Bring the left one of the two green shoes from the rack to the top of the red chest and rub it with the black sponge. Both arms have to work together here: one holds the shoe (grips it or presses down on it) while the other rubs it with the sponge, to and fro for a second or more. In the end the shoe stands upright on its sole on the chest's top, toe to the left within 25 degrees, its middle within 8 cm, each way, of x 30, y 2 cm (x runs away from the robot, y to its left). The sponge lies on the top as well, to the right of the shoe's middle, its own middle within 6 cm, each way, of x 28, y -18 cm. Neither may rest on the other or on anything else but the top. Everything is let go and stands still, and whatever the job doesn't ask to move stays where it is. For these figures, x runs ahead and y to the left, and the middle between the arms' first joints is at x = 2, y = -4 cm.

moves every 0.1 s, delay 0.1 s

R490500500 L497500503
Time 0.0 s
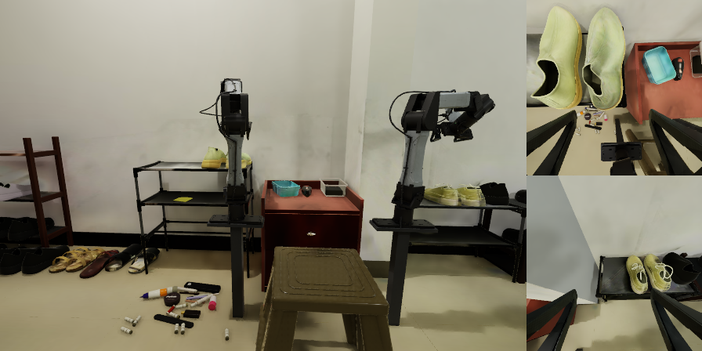C511 R702515539504556583600502494098 L470515556506587548600498491098

R480501500499500500500 L494499506
R456503497498500499500 L485499513498501501500
R435499496499500496500 L478497520498501502500
R419504491499501494500 L473496523498502503500
R418509487500502493500 L472497520498504502500
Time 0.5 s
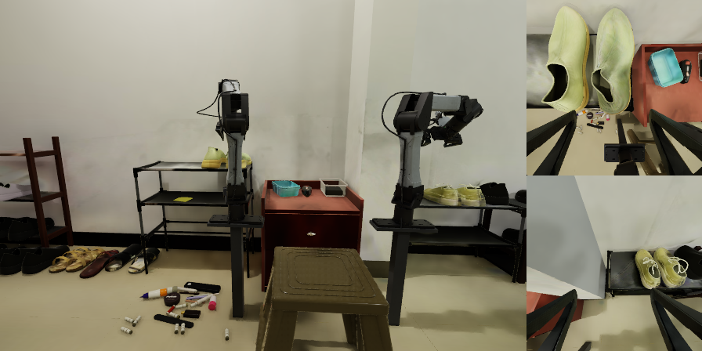C511 R687521538501559580600504495098 L464516561503589546600500494098

R422524489498503495500 L470498517497505501500
R427534494497504497500 L469500516497505501500
R428538500496504498500 L470503514496506500500
R431536503497506498500 L470505513496506500500
R440528504502509499500 L469506511497506499500
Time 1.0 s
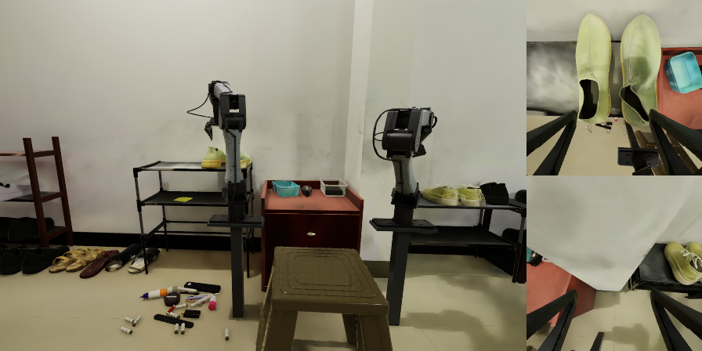C511 R648535535496564577600500505098 L449517569499590543600503495098

R450522505506514501500 L469506509497506499500
R456516513506517502500 L477506505497506498500
R456510521507518504500 L486504503498506498500
R451506528507518503494 L498502499498506497500
R446506530508518503494 L504499498499505497500
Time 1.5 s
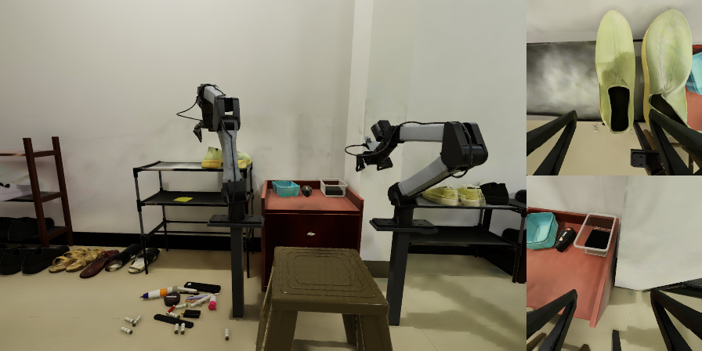C511 R615549535489568573599500514097 L435520573499591541600504493098

R443501533510515503488 L506498498500504497500
R444492537512514504491 L506500498499503497500
R446482548514511507487 L506500498499503497500
R445475557515508509492 L506500498499502497500
R444484558513505509487 L504500499500502497500
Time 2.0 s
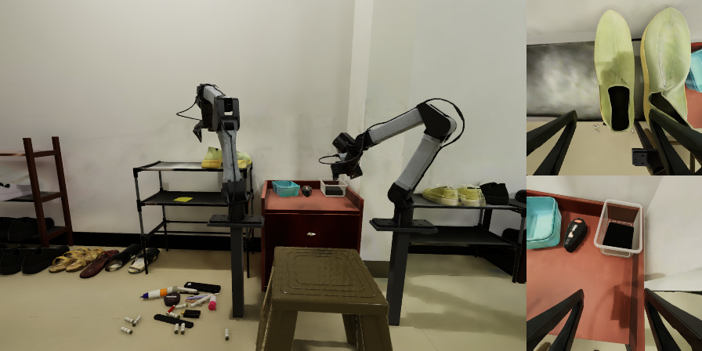C511 R591560545497571570599495510078 L436520573500591541600504491098

R442495556511503507491 L503500499
R443504551509501506493
R445508547509500506500
R458503538509501506500
R467498529508501506500
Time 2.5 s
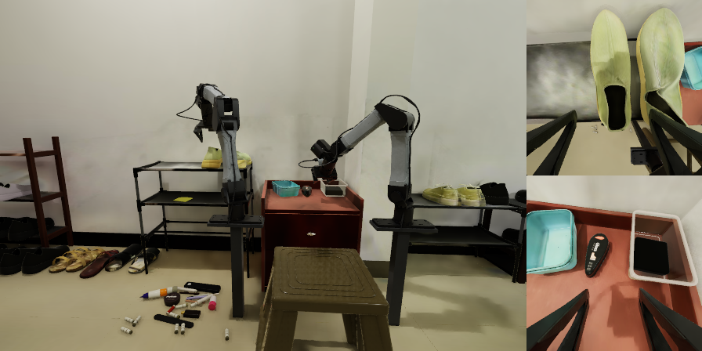C511 R571569562495569572599497510066 L437520573503591540599501489098

R478489520508501505500
R485484515507501504500
R489484511506502504500
R492485509506502503500
R492487508505502502500
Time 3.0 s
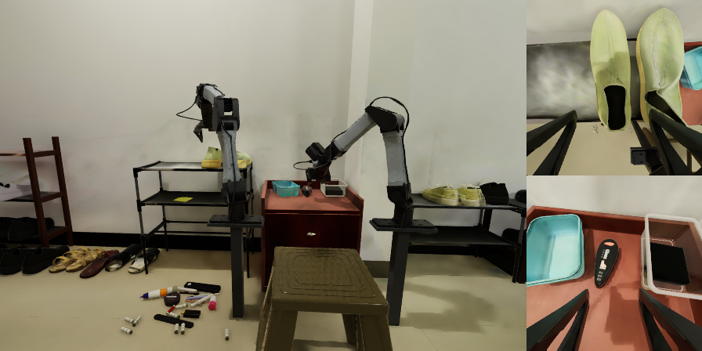C511 R566570566493567574599499511066 L437520573503591540599501489098

R493488508505502502500
R495489507504502502500
R499493505503502501500
R501497503
hold
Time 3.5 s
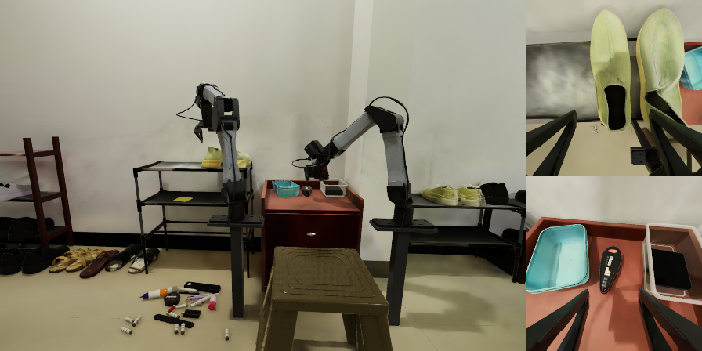C511 R564567568492564576599501510066 L437520573503591540599501489098

hold
hold
hold
R499504503500499501500 L499503506499501501500
R497508506500499502500 L499505511498503502500
R496516513500498504500 L500512523496507504500
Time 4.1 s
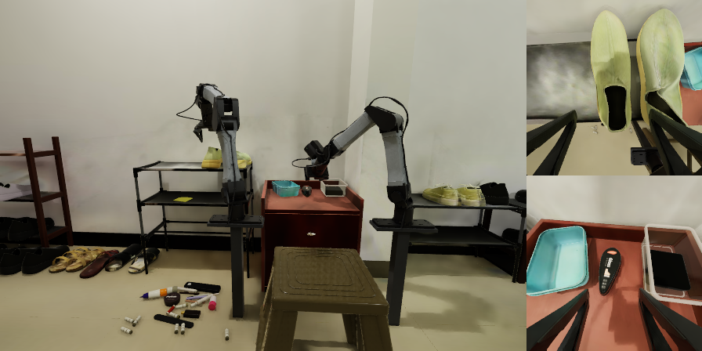C511 R563567569492563577600501509066 L436520573503591541599502489098

R494524519500496506500 L501520531493511506500
R494528523500495508500 L505529533490513508500
R495530525501493509500 L505534530488512509500
R494527523501492508500 L503538517485508509500
R493524520501492507500 L499538508485504510500
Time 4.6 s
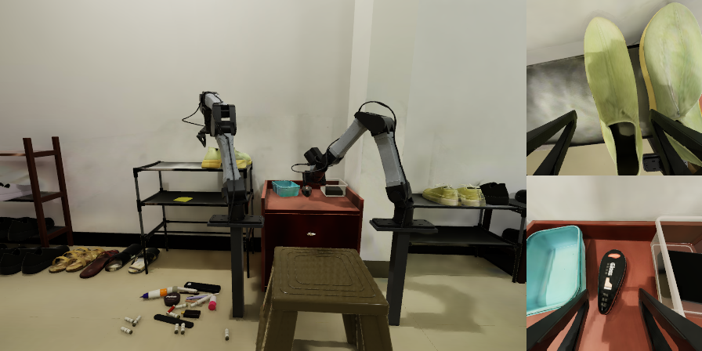C511 R562576577488561578599508509066 L437529587503594534597505477098

R493522516500493504500 L497538500484501510500
R492518515500493503500 L496538496484500510500
R491514516500494502500 L496535497486499509500
R491510518501495502500 L496531498488499507500
R493507515501495502500 L496520500493499506500
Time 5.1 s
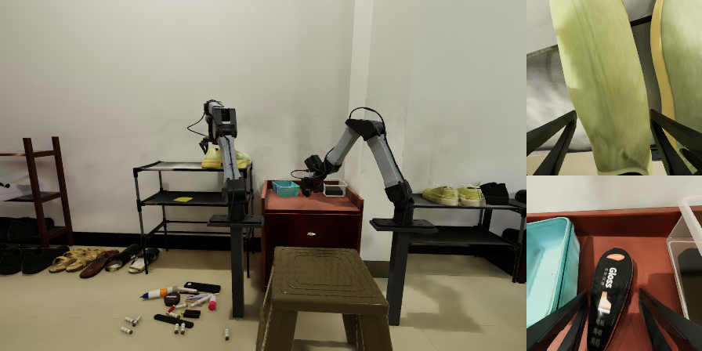C511 R560585583483561578599512512066 L437541587496598517596508472098

R495507511500495501500 L496512501496499505500
R498505506499496500500 L497509501497499504500
R498502504499496500500 L498508501498499503500
R498501502499496500500 L499508501498499503500
R499503501499496500500 L499508502498499503500
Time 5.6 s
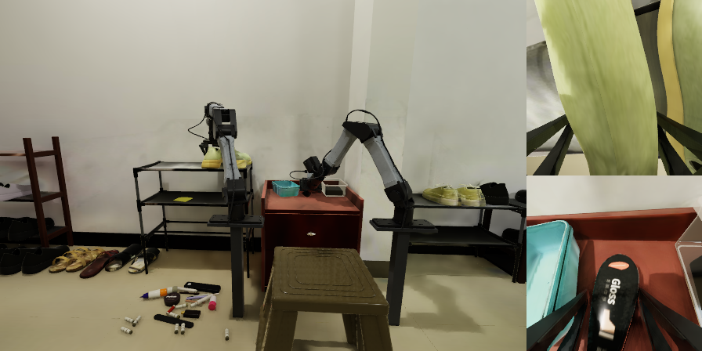C511 R559587587483560578598513512066 L437543587495599515596509472098

R499503501499496500500 L498506502498499503500
R499503501499496500500 L498503501
R499503500499496500460 L498503501500499501460
R499502500499497500460 L498502501500499501460
R499502499500498500460 L498502501500499500460
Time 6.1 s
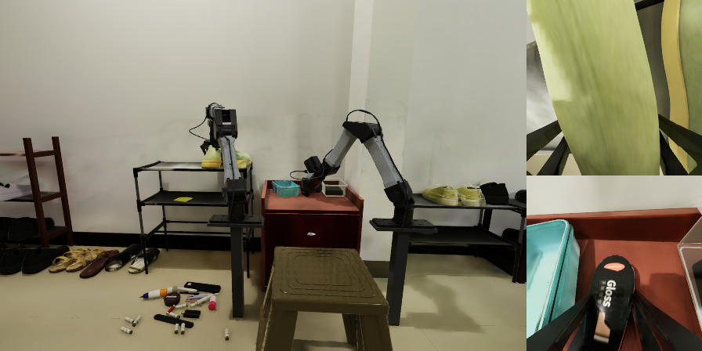C511 R559587587481560577598513514049 L437544587492599513595511472091

R500502499500499500460 L499502501500499500460
R500502499500500500460 L499502501500499500460
R501502499 L499501501500499500460
R503495497 L499498501501499499490
R503488495 L498494501502499499490
R507473489 L498484499505500499490
R510457484 L498474498508501498490
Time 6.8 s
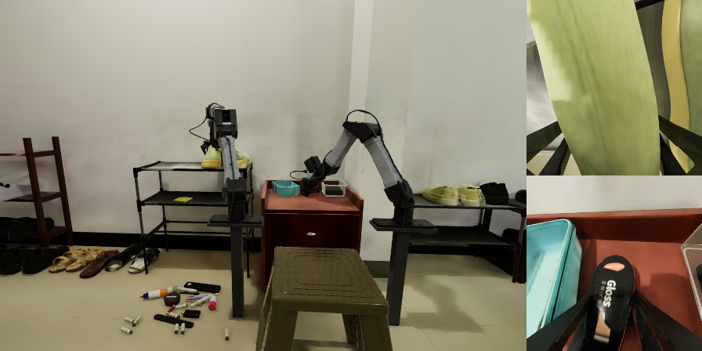C511 R559587587479560577598513516049 L437544587492599513595511471089

R517440474500499499490 L498463491511501498490
R521429469 L497451484514501498490
R533433456499496497490 L500443476517502499490
R542443445497493494490 L504435468519504500490
R550459434496490491490 L510438471519506500490
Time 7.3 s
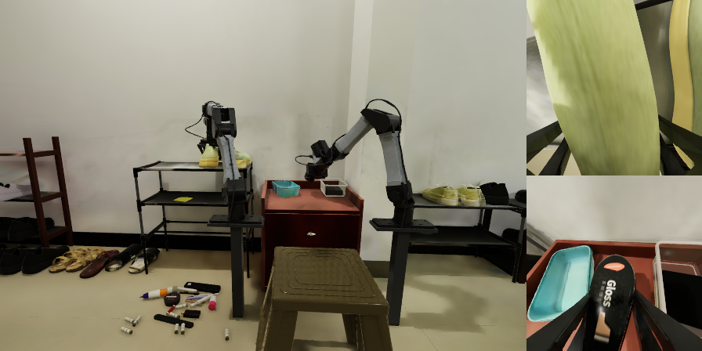C511 R564563579476556579597515519049 L433541583493598516597511476089

R554469431496489490490 L512445480518507500490
R553482427496488490490 L512460491514507500490
R551491426496488490490 L510472497510507500490
R546504427496488490490 L509477499509507500490
R543513430496488490490 L509477499509506500490
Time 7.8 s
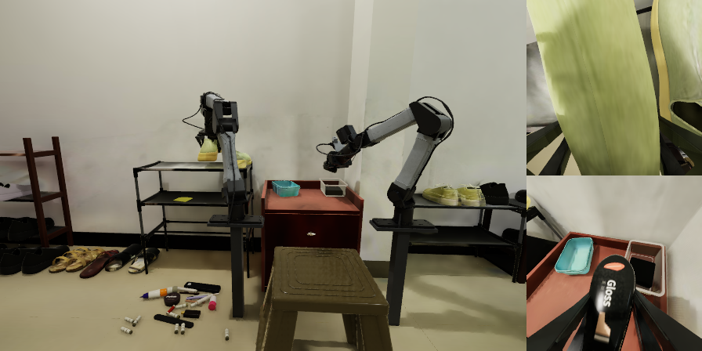C511 R584548555470556578595508531049 L434531577493597525596513477089

R532520444495490491490 L508477499509506500490
R524522457495492492490 L508475499509506500490
R514519473495494494490 L507475498509505501490
R509517482495496495490 L505478498508503501490
R506512488496498497490 L503484499506502501490
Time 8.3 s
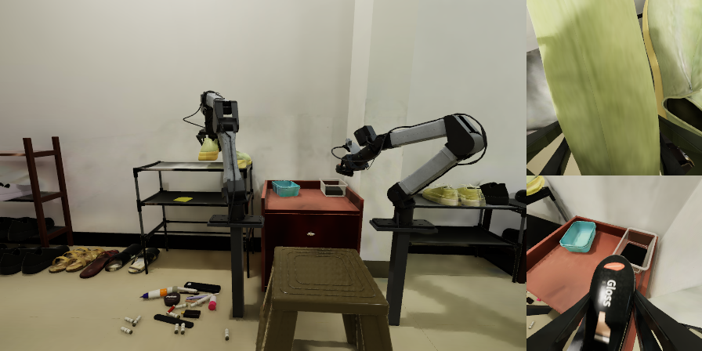C511 R594550539466558574592502540049 L436528577495595529595513473088

R504509490496499498490 L500493501
R505508491497500498490 L498500503
R505507491497500498490 L497502504
R504506493 L498502504
R503504495 L498503503
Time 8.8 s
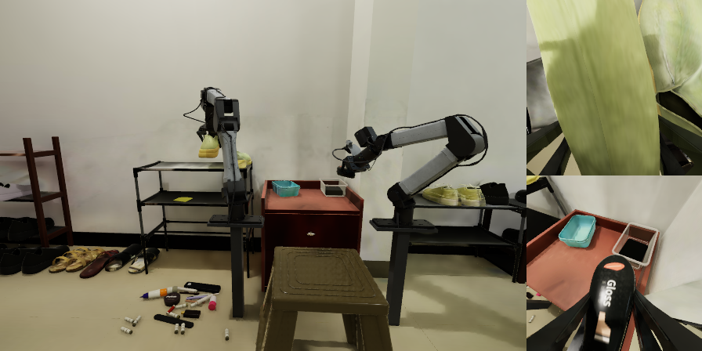C511 R595552538467560573591501541049 L437524576495594534595515473088

R501503497 L498505503
L499505502
L499505502
L499505502
L499504502
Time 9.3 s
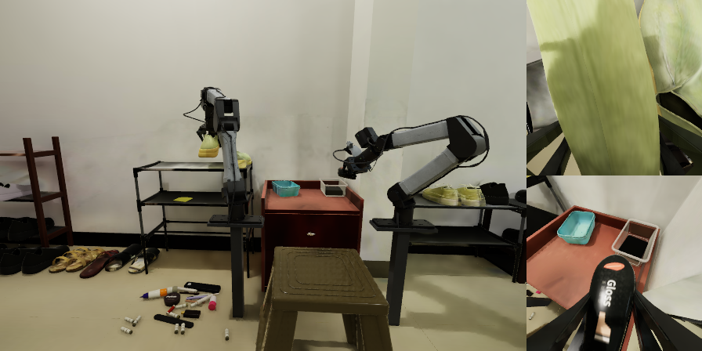C511 R595553537467561572591501541049 L436524576494594534595516473088

L499503501
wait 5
L503492494502498500490
L505484488504498500490
L512465473510495499490
L519447458516493498490
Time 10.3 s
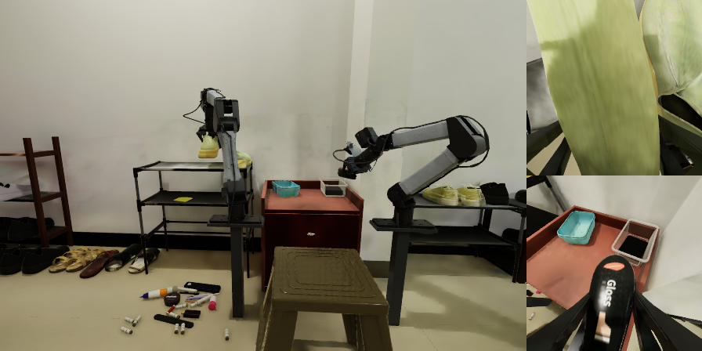C511 R595553537467561572591501541049 L436525577495594534595515473088

L533438447520492497490
L544439446520492495490
L563463461513492491490
L576487477506493486490
L586509486499492483490
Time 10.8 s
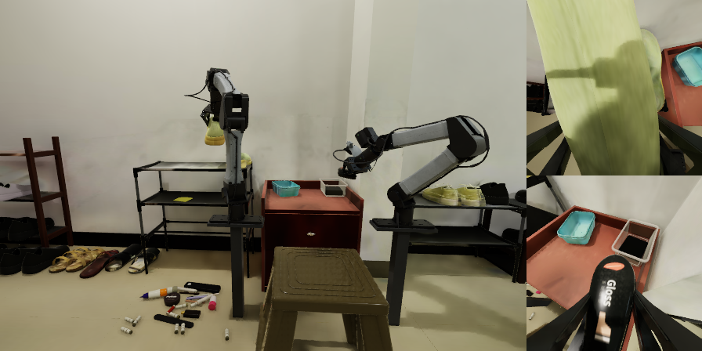C511 R595553537467561572591501541049 L450501561491582557597520486088

L581516485496487483490
L571517481495482485490
L563514478497478486490
L555522483495473487490
L551532489492470487490
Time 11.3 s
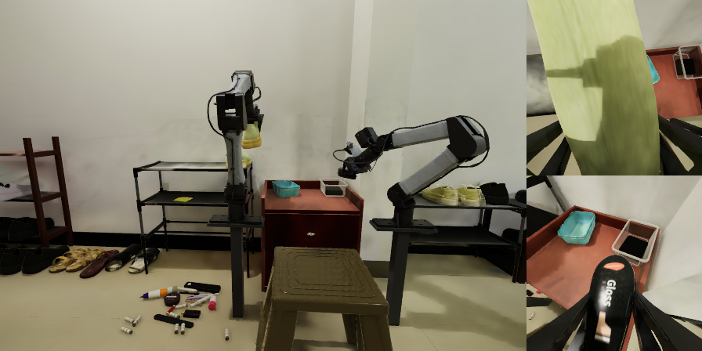C511 R595553536467561572591501541049 L488507557508585551599499486088

L550542493490468489490
L552548496489467491490
L554552495490466494490
L554553492492465496490
L548552491491463498490
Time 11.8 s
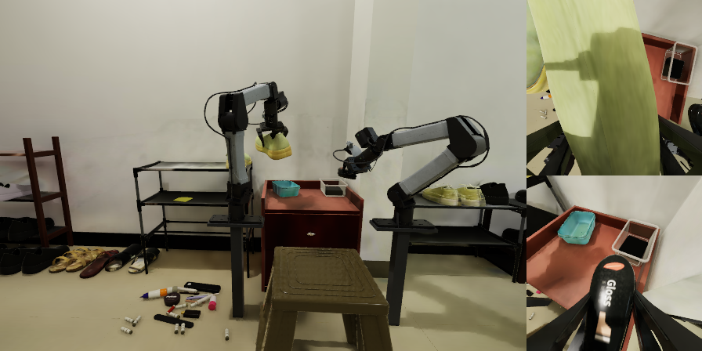C511 R595553536467561572591501541049 L515524550507593536598487514088

L542552493490462499490
L535554495489459501490
L532556494487459503490
L531557487487459505490
L531556482486459506490
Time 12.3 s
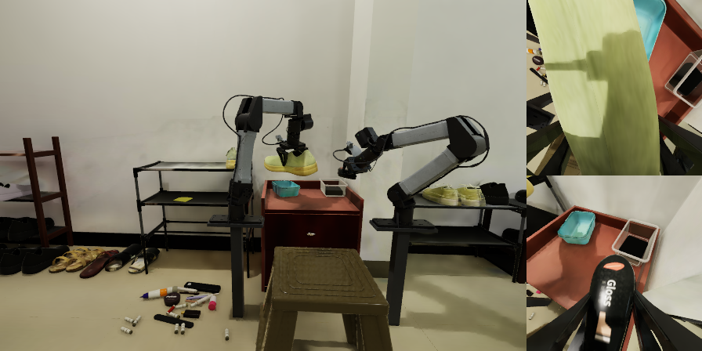C511 R595553536467561572591501541049 L535547547496598520584492554088

L525553479488463507490
L518551478488466509490
L505547484490474510490
L498544489491481510490
L491539493492488510490
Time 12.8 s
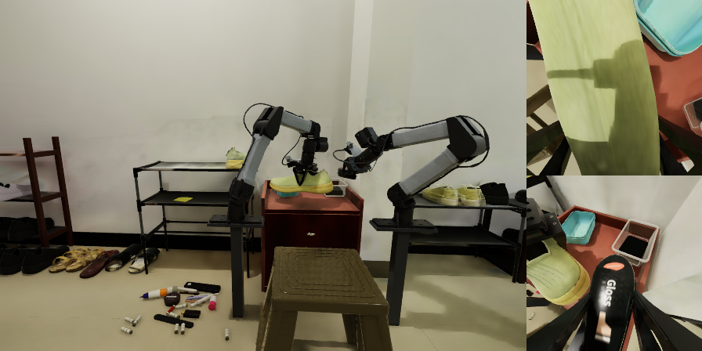C511 R595553536467561572591501541049 L548569543489599502557505582088

L486537493492493510490
L481534491493496510490
L478532489494497511490
L477525488494498511490
L478519489495499511490
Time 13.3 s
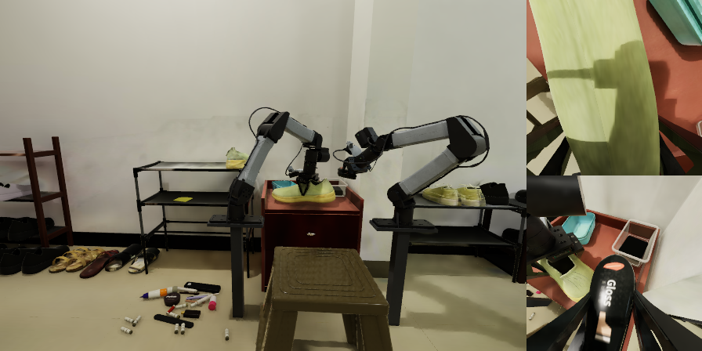C511 R595553537467561572591501541049 L551580544490599499551507586088

L477514488495499511490
L475511487494499511490
L475510486494499512490
L475510487494499512490
L475510486494499512514
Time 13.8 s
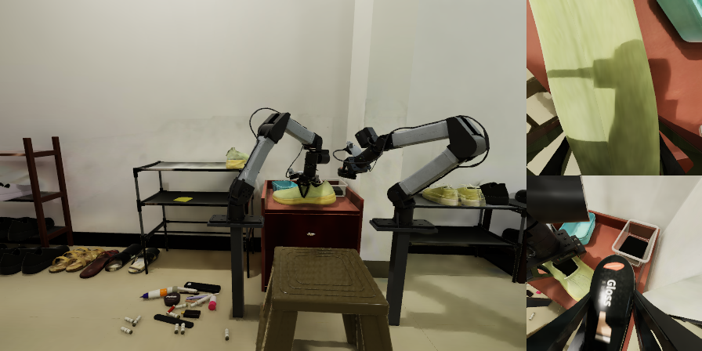C511 R595553537467561572591501541049 L551582544490600499551506586088

L475510487494499512511
L475509487494499511510
L478507489495499510500
L480505489496500510500
L482504489496500509500
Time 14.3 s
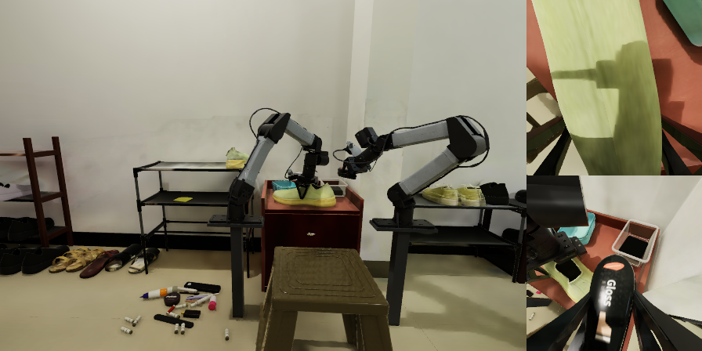C511 R595553537467561572591501541049 L549583544488599498550508586098

L485498490496500508500
L488491491497501506500
L492478493498502504500
L497466497501502502500
L501453501506505499500
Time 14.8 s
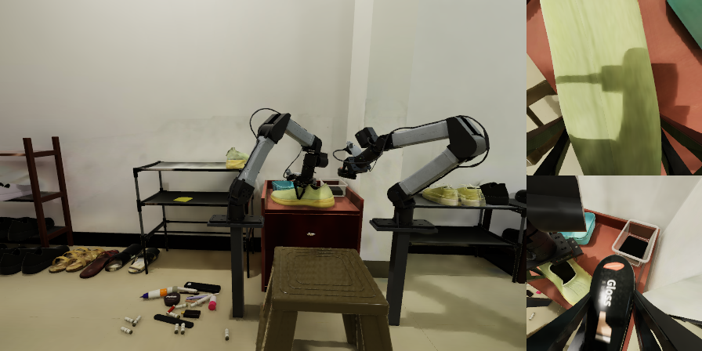C511 R595553537467561572591501541049 L546583542482598495549513586098

L505445504511507496500
L507441505516511493500
L511434506520514490500
L513439508520514489500
L512448509517512490500
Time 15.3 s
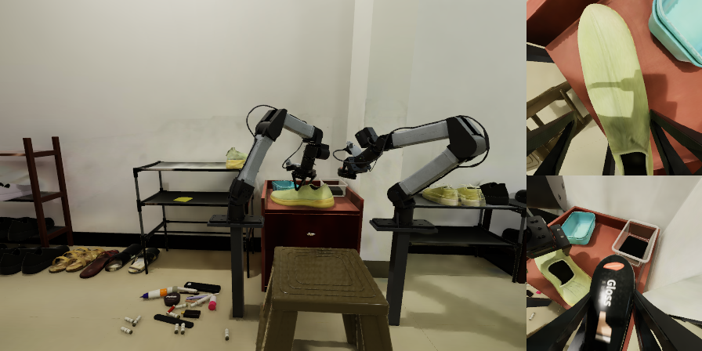C511 R595553537467561572591501541049 L544571541479598504555508583098

L511463509513509491500
L511472509510507492500
L513474508508505491500
L513474507508505491500
L513474507508505491500
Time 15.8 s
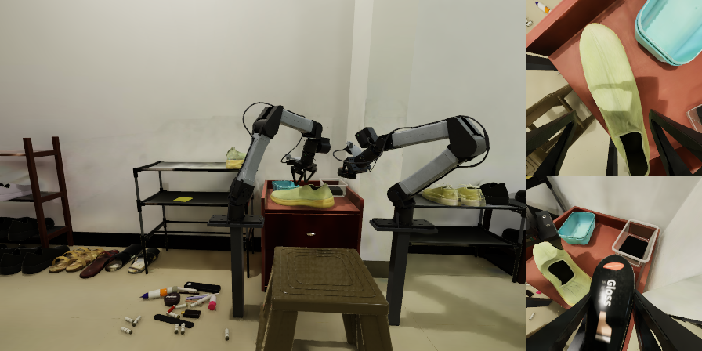C511 R595553537467561572591501541049 L543566542480597511559503581098

L513474507508505491500
L513476506507504491500
L511483506505503492500
L508493504503501495500
L506501504
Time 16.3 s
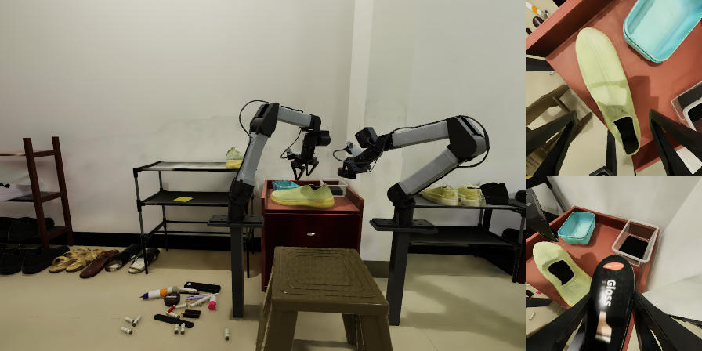C511 R595553537467561572591501541049 L545559542486598517562495578098

L506503503
L505503503
L503503502
L502503501
L501503500
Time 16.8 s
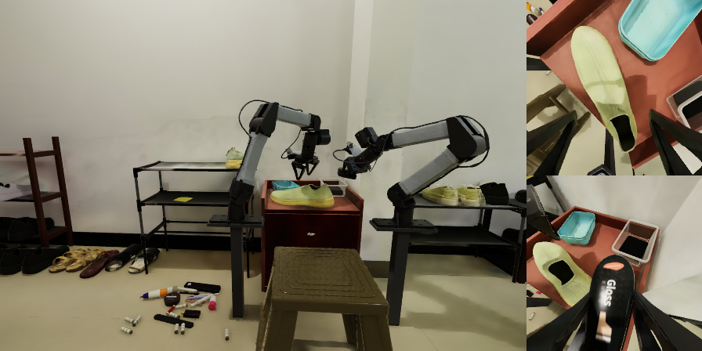C511 R595553537467561572591501541049 L547559543489598519562492578098

L500503500
L500503500
L500503500
L500503500
L500503500
L500503500
L500503500
L500503500
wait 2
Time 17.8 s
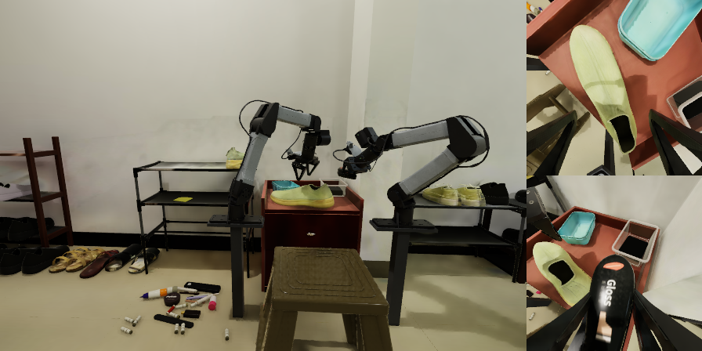C511 R595553537467561572591501541048 L547559543488598518562493578098

hold
hold
L493501503499503500460
L487502507497506499460
R495500501500499500490 L470506513495514496460
R490500502500498500490 L454509517492520494460
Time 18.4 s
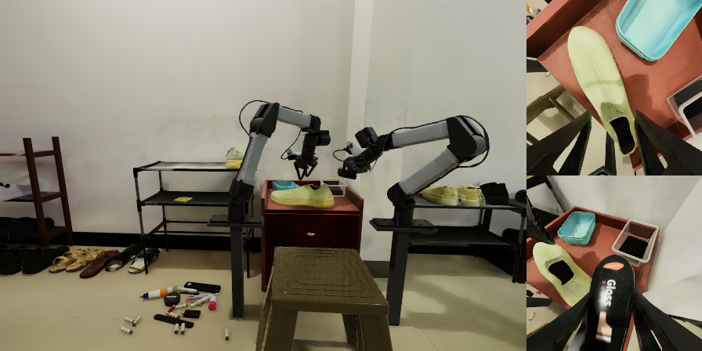C511 R595553537467561572591501541048 L546561545489598518564494576054

R476500504500496500490 L445506516493526490460
R465500507500496500490 L450501514496531485471
R455499507501496500490 L464506507499532484486
R451493509503497502490 L476513503501530486500
R449487508505498504490 L492520501502523489500
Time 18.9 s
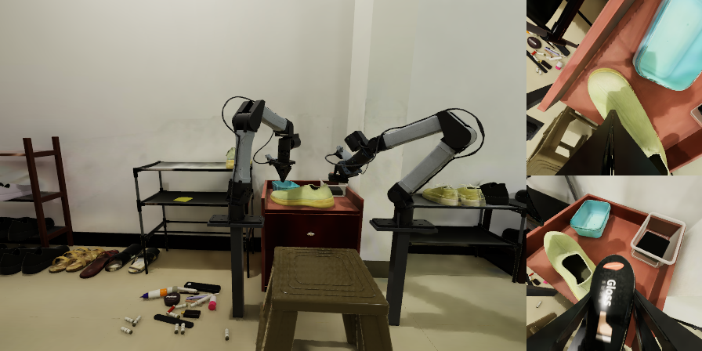C511 R583559534461566564586501551048 L522567551498600510579495561000

R447485508506499505490 L501524499502516491500
R448491505506499504490 L505523499503510492500
R451496502505500504490 L504523499503507492500
R465502505505502504490 L504517500503504493500
R475505509505503504490 L503513499502503494500
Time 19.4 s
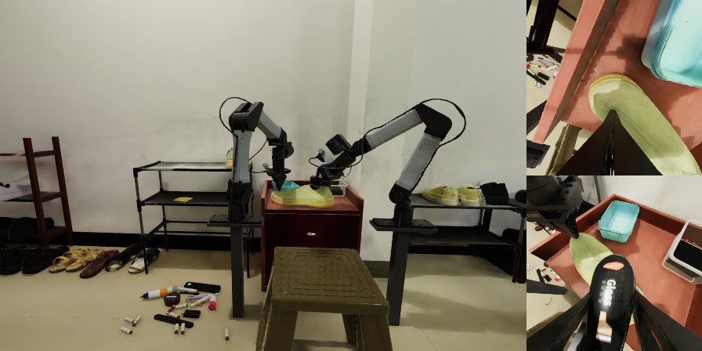C511 R562562531455565561581501559048 L519576550504599509587492549000

R486507514505504504490 L502512498501502495500
R492512513504504502490 L502511498500502496500
R497514510503504501490 L502510498500502496500
R501516507502503499490 L502510498500502496500
R503514507501503498490 L502510497499502496500
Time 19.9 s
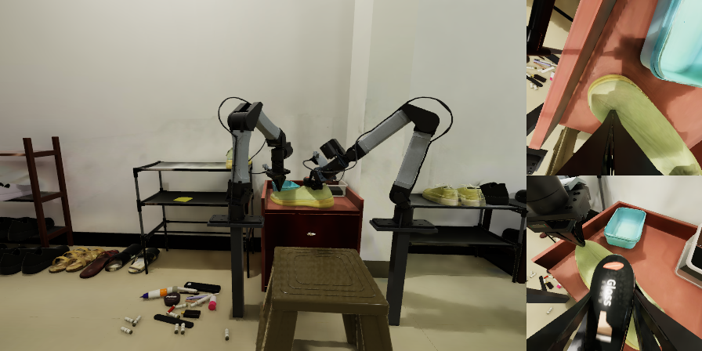C511 R556564534451560564581503559048 L519577550506599511587490548000

R503513508500503496490 L502510498499502497500
R494513522499502495490 L502510497499502497500
R484513536499502495490 L502510497499502497500
R481513540498502495490 L502510497499502497500
R485515536498500494490 L502510497499502497500
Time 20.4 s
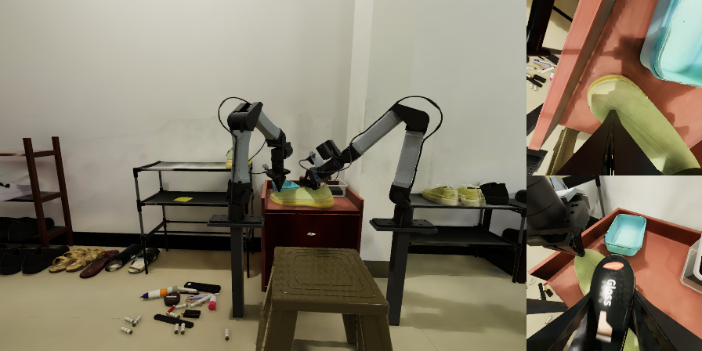C511 R550564540451557566582505557048 L519577550506599511587489548000

R500517512497499493490 L502510497499502497500
R511517495497499493490 L502510497499502497500
R524516476498499493490 L502510497499501497500
R534516461498499493490 L502510497499501497500
R537516458497500492490 L502510497499501497500
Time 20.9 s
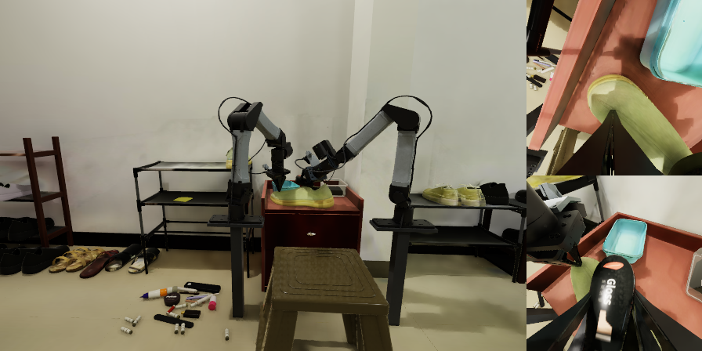C511 R549564543450555566582505557048 L519577550506599511587489548000

R533516465496502491490 L502510497499501497500
R519515490496503492490 L502510497499501497500
R509513508497504492490 L502510497499501497500
R495513527497504492490 L502510497499501497500
R484512542497503493490 L502510497499501497500
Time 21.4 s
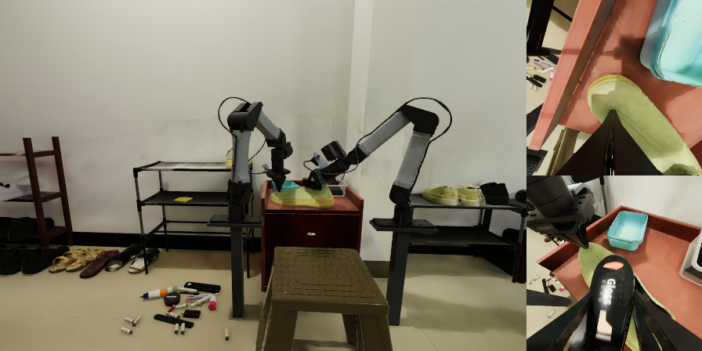C511 R554564534449556565581505559048 L519577550506599511587489548000

R483514543497502493490 L502510497499502497500
R487515534498500493490 L502510497499501497500
R500516511498499493490 L502510497499501497500
R510516494498499493490 L502510497499501497500
R523515476498499494490 L502510497499501497500
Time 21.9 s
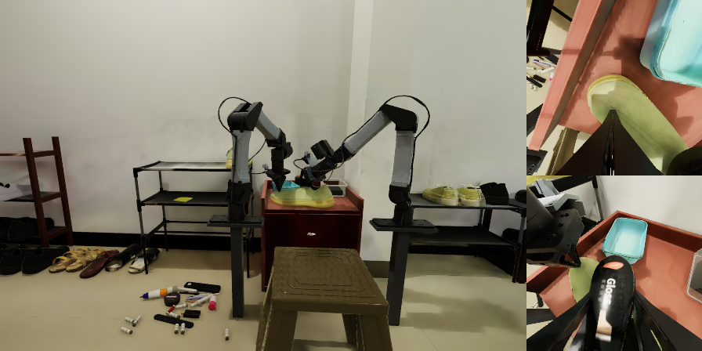C511 R548564546452557566583505556048 L519577550506599511587489548000

R534515461498499494490 L502510497499501497500
R537516458497500492490 L502510497499501497500
R533516465496502491490 L502510497499501497500
R519515490496503491490 L502510497499501497500
R509514508497504492490 L502510497499502497500
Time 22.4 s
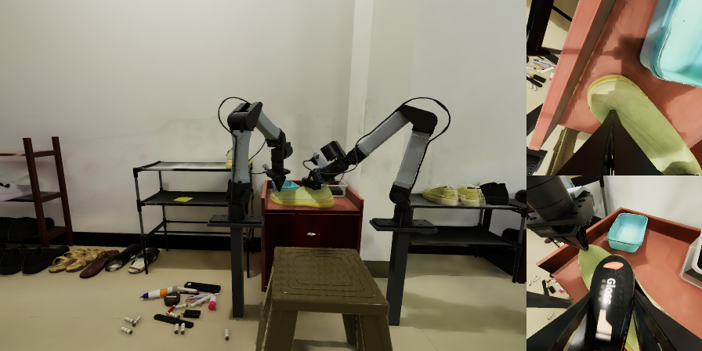C511 R554564534448556565580505559048 L519577550506599511587489548000

R496514527497504492490 L502510497499501497500
R484512541497503493490 L502510497499501497500
R483514543497502493490 L502510497499502497500
R486515535498500493490 L502510497499502497500
R500516511498499493490 L502510497499501497500
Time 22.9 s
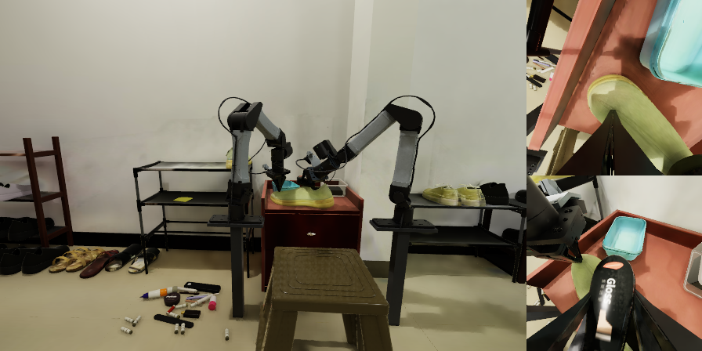C511 R549564544452557566583505556048 L519577550506599511587489548000

R510516494498499493490 L502510497499501497500
R523514475498499494490 L502510497499501497500
R534513461497499494490 L502510497499501497500
R531515466497500492490 L502510497499502497500
R522516481496502492490 L502510497499502497500
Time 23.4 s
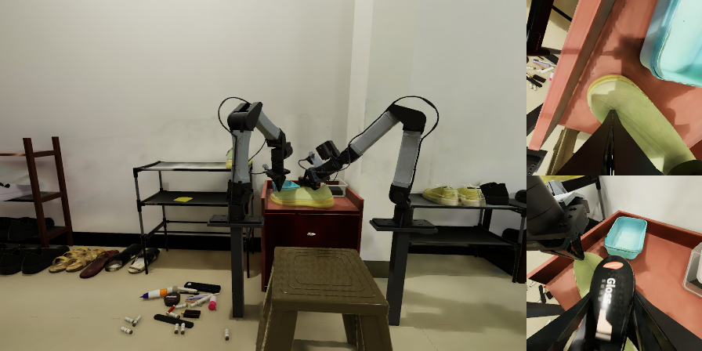C511 R552564539449556566581505558048 L519577550506599511587489548000

R515515496497503492490 L502510497499501497500
R514515499497503492490 L502510497499501497500
R513515499497503492490 L502510497499501497500
R513515499497503492490 L502510497499501497500
R513514499497503492490 L502510497499501497500
R512513499497502493490 L502510497499501497500
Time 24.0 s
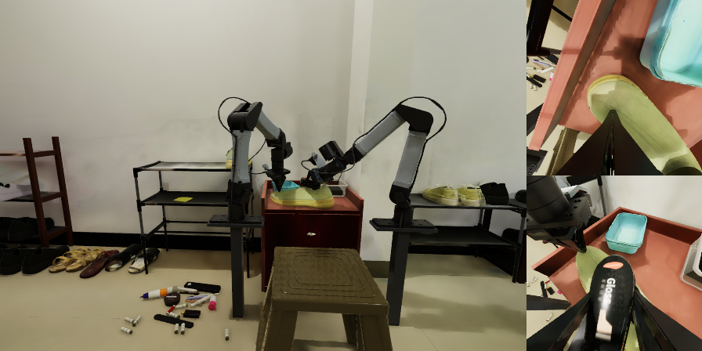C511 R553564536449556565581505558048 L519577550506599511587489548000

R511513499498502493490 L502510497499501497500
R509511498498502494490 L502510497499501497500
R508510498498501495490 L502510497499501497500
R507510498498501495490 L502510497499501497500
R507510498498501495490 L502510497499501497500
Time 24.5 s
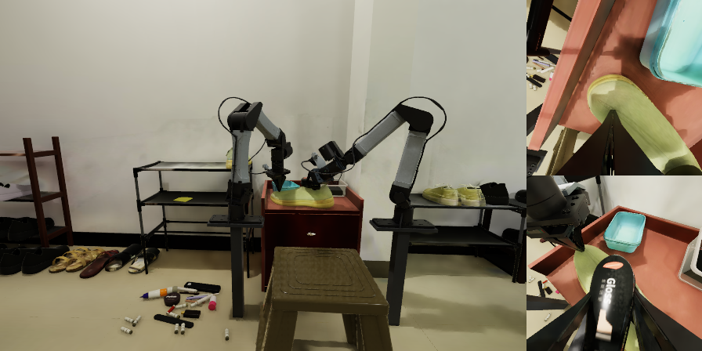C511 R554565536451557566582504558048 L519577550506599511587489548000

R507509498498501496490 L502510497499501497500
R506509498498501496490 L502509497499501497500
R506509498498501496490 L501510497499501497500
R506509498498501496490 L501510497499501497500
R506508498498500496490 L501510497499501497500
R505508498498500497490 L501510497499501497500
R505508498498500497490 L501510497499501497500
R505508498498500497490 L501510497499501497500
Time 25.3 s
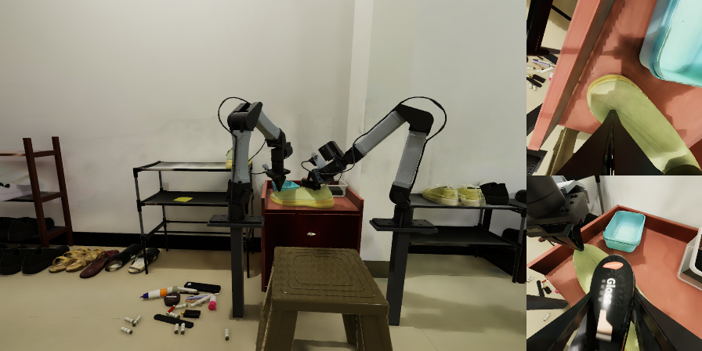C511 R554565536452558566582503558048 L519577550507599511587489548000

R505508498498500497490 L501510497499501497500
R505508498498500497490 L501510497499501497500
R505508499498500497490 L501510497499501497500
R505508498498500497490 L501510497499501497500
R505508498498500497490 L501510497499501497500
R505503498498500497508 L501510497499501497508
R505497498498500497500 L501510497499501497500
R508484500497503497500 L501510497499502497500
R508469504497506498500 L501510497499501497500
R515457517497513501500 L501503497
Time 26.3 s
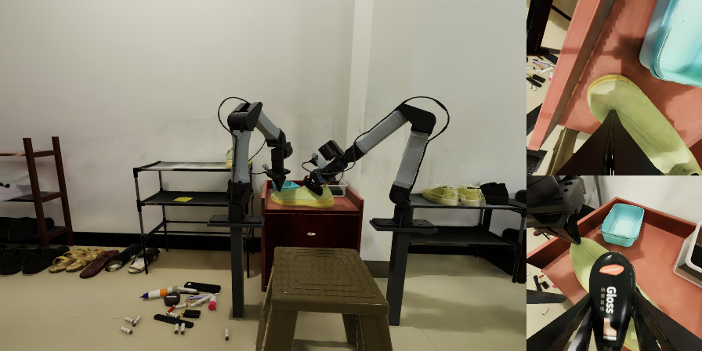C511 R557565535456563563582500557048 L519577550507599511587489548000

R523449529498520504500 L501497497499501497500
R539456539498526509500 L501481495499502498514
R549466544499528513500 L500465493500502498513
R553477541499527517500 L502452487502505501540
R549484536500524520500 L502444479504508505534
